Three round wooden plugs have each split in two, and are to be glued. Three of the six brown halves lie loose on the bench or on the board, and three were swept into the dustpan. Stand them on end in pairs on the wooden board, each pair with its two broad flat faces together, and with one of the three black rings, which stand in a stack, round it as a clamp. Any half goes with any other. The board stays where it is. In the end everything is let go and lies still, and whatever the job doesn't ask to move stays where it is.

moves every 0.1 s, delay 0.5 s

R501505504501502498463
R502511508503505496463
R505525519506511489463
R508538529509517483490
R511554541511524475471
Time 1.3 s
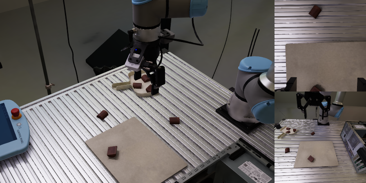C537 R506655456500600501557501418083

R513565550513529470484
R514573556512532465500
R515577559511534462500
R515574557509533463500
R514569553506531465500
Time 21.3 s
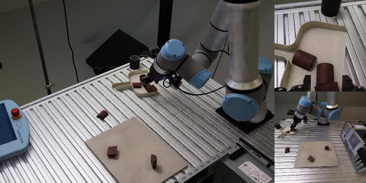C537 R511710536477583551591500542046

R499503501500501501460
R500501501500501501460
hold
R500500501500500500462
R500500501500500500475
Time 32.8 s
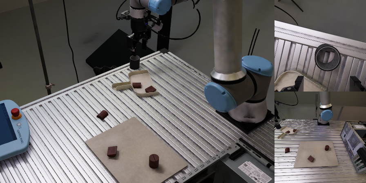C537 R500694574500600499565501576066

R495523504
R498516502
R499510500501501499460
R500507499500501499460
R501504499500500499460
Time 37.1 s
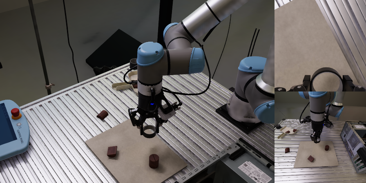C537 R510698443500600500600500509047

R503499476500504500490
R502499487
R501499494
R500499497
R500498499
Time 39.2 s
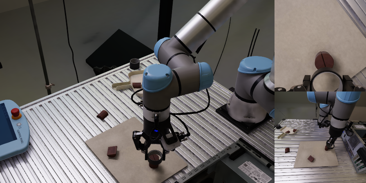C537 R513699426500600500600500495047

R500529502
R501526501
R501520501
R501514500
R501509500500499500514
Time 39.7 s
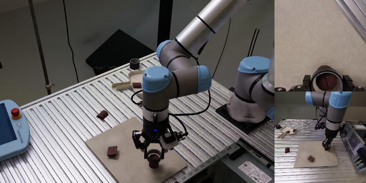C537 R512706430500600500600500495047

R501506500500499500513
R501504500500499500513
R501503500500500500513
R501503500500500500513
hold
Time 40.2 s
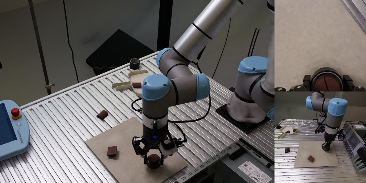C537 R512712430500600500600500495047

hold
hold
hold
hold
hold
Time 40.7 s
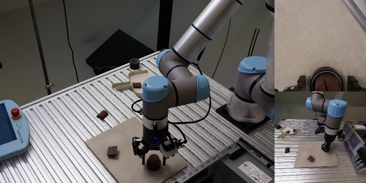C537 R513713430500600500600500496060

R500495500
R500492500
R498482500
R495472500502500500500
R481467499508500500486
R468464499515500499486
R444468498526500499486
R424474497536500498490
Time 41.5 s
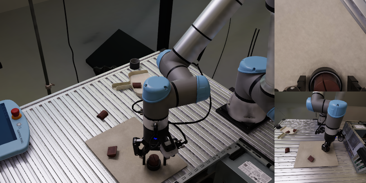C537 R513711430500600500600500496060

R414481497541500498493
R409485496544500498500
R423490496537499498500
R437492496530499499500
R458495497520499499500
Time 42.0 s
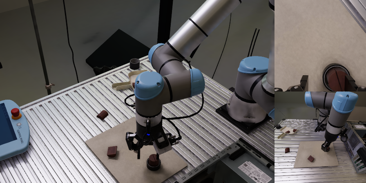C537 R504703430501599515600500495046

R475497498512499499500
R487498499507500500500
R494499499503500500500
R497500500
hold
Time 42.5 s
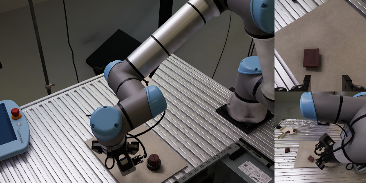C537 R480699429503586551600500495046

hold
hold
hold
hold
R500501504
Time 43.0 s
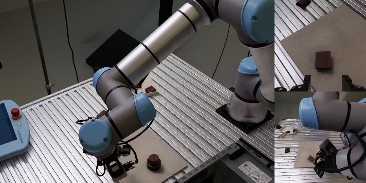C537 R477699429503583556600500495046

R500503508
R500509518
R500513528500501500500
R500518535
R501522540500502500500
R501524536
R501524530
R500521520
R500518512
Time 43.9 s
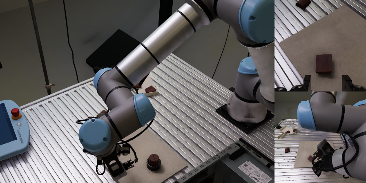C537 R477702433503583556600499495046

R500514507
R500510504
R500506502500500500460
R500504501500500500460
R501503501500500500460
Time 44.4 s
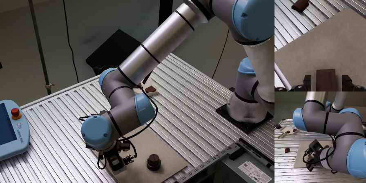C537 R477709442504583556600500494046

R501502501
R501501500500500500462
R500501500500500500472
R500500500500500500472
R500496500500500500473
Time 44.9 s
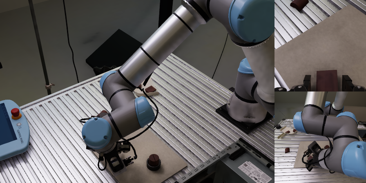C537 R477711443504583556600500494038

R500493500
R501486501497500500490
R503479501494500500490
R507476501483501501490
R512476501473501502490
R517482502460501504490
R521486502450502505490
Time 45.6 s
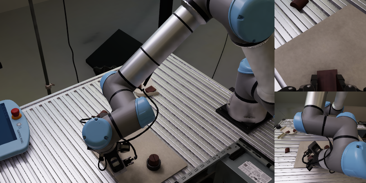C537 R477711443504583556600499494028

R524490502442502506490
R525492502438502507490
R526492502435502508490
R526492502434502509490
R526491502434502510490
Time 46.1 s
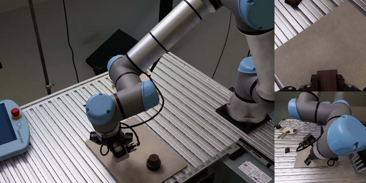C537 R481706444504594533600498493028

R525490503435503510490
R522491503441503510490
R519493504447503509490
R514500503459503507490
R509507503470503505490
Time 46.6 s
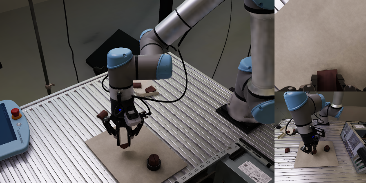C537 R489705445500595468600497491028

R505511502481502503490
R502514501489502502490
R501513500494501501490
R501511500
R500507500
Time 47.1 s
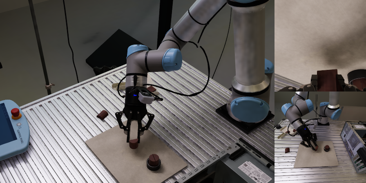C537 R496705446493564423600499491027

R500504500
R499502500500500500519
R499501500500500500519
R499501500500500500519
R499500500500500500519
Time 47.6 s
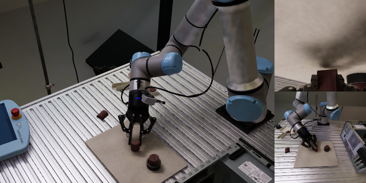C537 R497709446491556418599500489027

R499500500500500500518
R499499500500500500505
hold
hold
hold
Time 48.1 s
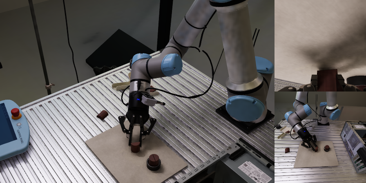C537 R497709446491556418599500489041

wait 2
R501496501
R501493502
R501484506
R501477509
R503472519504496500500
R505469528508492500500
R509474544517483500500
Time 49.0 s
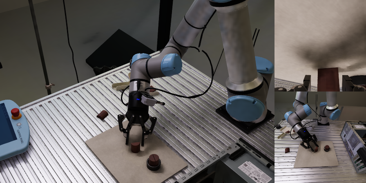C537 R497709446491556417599500489046

R512480557524474500500
R515488571532466503500
R517494581538460505500
R518498588541456510500
R518500592542453513500
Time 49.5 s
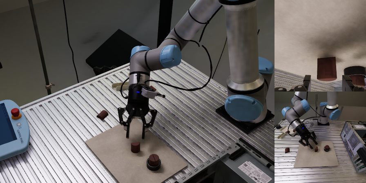C537 R497701451495559419600500493046

R517501595542452518500
R515501596541452522500
R514501596538452526500
R515501595536452529500
R515501595532452533500
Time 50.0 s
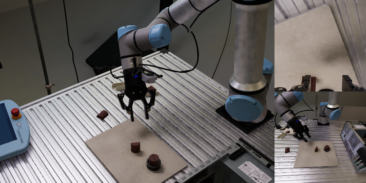C537 R502699473516584448595501532046

R515501594530452536500
R516500593525453539500
R516500592522453541500
R515499584518456540500
R514499579514458539500
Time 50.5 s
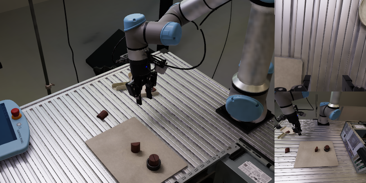C537 R506700502506600492567503574046

R512498565511465533500
R510497553508472527500
R507497537506481520500
R504498523504489512500
R502499512502494507500
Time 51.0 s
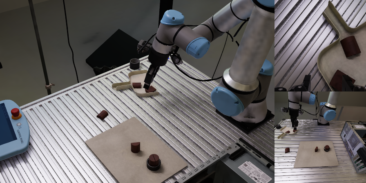C537 R510701528466594505524504597046

R501500506501497503500
R501501503
hold
hold
hold
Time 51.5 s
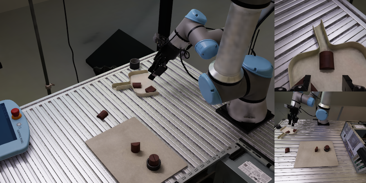C537 R512700540445584500501500600046

hold
hold
hold
hold
R496502499
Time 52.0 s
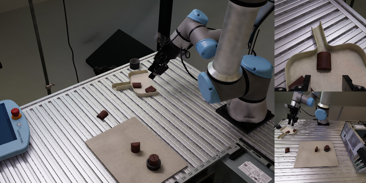C537 R512701541444583500499500600046

R493504499
R482510500
R472515501
R464521502
R459526502
R463528502
R468528501
R478525501
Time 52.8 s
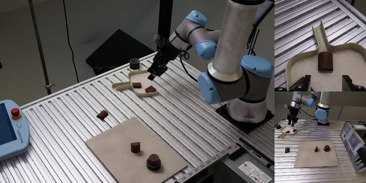C537 R509703541444583499499501600046

R486521501
R492514501
R496509501
R498505501501501500460
R498502501501501500460
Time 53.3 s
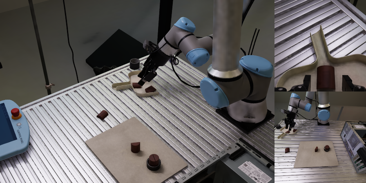C537 R500710541444583499499501600046

R499501501501500501460
hold
R499500501500500501462
R500500501500500500474
R500500501500500500474
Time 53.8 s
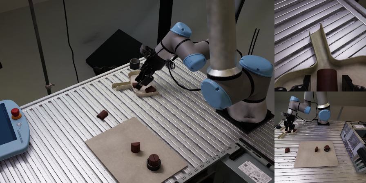C537 R498714541445583500500500600046

R500500500500500500474
hold
R500496500
R500493500
R500484495500502498490
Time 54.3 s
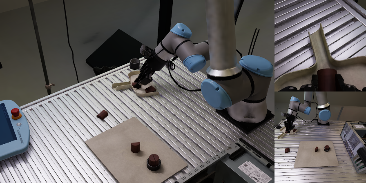C537 R498714541444583500500500600026

R500475492500504496490
R500466478499511488490
R500459465499517482490
R500455446496526472490
R500452431494533465490
R500450419490538461490
R501448412487540458490
R501450408483541458490
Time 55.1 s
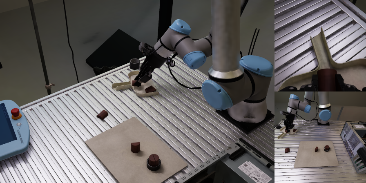C537 R498708538449586502505501600025

R502453406480542458490
R502465405476542460490
R502477404472542462490
R500492403468542465490
R499504403465543468490
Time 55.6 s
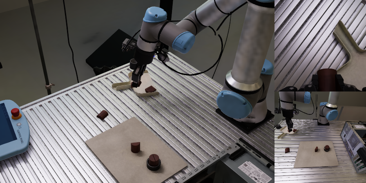C537 R497696516487599503541503591025

R497512403461543472490
R496517403459543475490
R495517410459541480490
R495517417461538484490
R495513434468531488490
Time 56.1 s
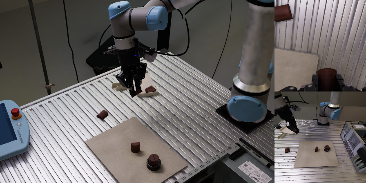C537 R498689485522592467580502561025

R496510449475524492490
R497506467483516495490
R498504480490509498490
R499502489495505499490
R500501495498502500490
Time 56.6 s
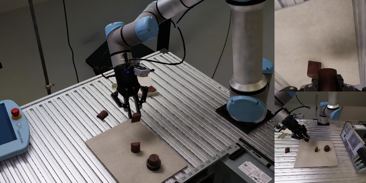C537 R497694460518568429597501526025

R500501497
hold
hold
hold
hold
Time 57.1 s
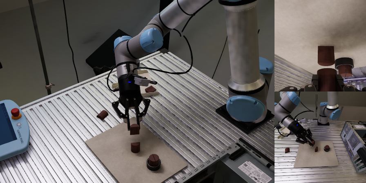C537 R496695452511557418599500513025

hold
hold
hold
R500503500
R500505500
